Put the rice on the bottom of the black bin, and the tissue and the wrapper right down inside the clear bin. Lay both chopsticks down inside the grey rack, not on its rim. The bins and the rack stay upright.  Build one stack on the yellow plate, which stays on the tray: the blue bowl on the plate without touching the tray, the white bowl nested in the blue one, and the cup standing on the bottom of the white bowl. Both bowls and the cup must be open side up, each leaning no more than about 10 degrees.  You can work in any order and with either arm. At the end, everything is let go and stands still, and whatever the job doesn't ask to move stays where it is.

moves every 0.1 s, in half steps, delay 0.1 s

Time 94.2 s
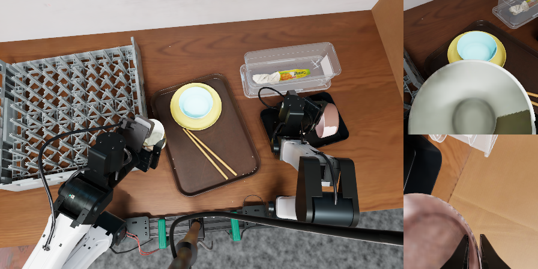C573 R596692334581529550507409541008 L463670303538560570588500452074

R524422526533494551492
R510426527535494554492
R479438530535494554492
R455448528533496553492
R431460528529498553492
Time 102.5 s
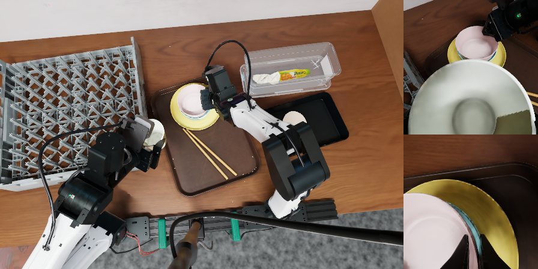C573 R501712353472580553595517526008 L463670303538560570588500452074

hold
hold
R502500502500500500518
R502500502500500500518
R502500502500500500514
hold
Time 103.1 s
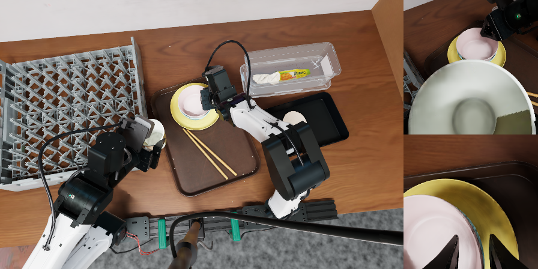C573 R501712353472580553595517526025 L463670303538560570588500452074

hold
hold
R500468504504500502500
R497438508508500505500
R495408514513500507500
R490396523519500510500
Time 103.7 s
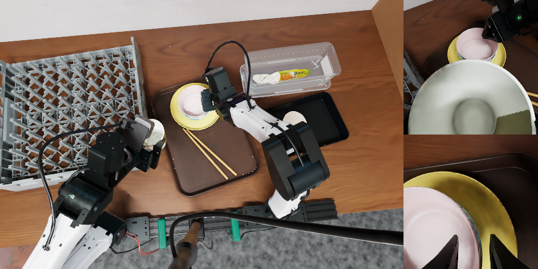C573 R502709352472581552595516525025 L463670303538560570588500452074

R511392511519502508500
R539408488512506501500
R537426487508506501500
R555440487510508499500 L511508515500502502490
R576460483509510495500 L521514530
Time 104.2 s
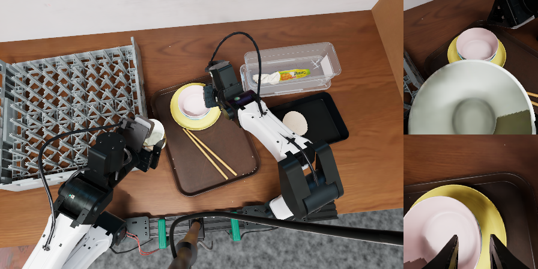C573 R507697349472578557596517524025 L463670305538560571588500452074

R589466476509512493500 L528524541500504504490
R591466476511512491500 L536520550502504504490
R593468475511512491500 L543510556506506503490
R595470473509512491500 L546502563508506501490
R595470473509512489500 L543506560508506503490
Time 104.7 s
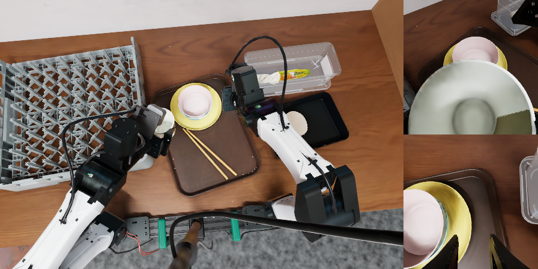C573 R522693345480577561598513516025 L470675315539560570587501450074

R593470473509510489500 L543510558506506503490
R591472472509510489500 L541510556506506503490
R591472470509510489500 L529524539504504504490
R589474468509510491500 L518534520501504506490
R587474468507508491500 L509544507499504506490
